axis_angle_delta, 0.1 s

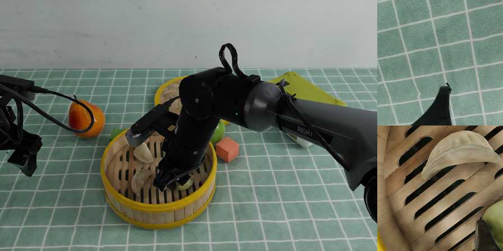R 376 40 47, 10 22 -97, 84 -55 -4, 24. L 360 309 118, 12 7 -99, -22 -97 -10, 69. Camera 11 27 510, 74 -2 -67, -2 -100 1

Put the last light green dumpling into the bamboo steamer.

right position: 0.0 0.0 0.0; gripper: 1.4
left position: 0.0 0.0 0.0; rotation: 0.38 0.43 0.82 0.1; gripper: 7.0
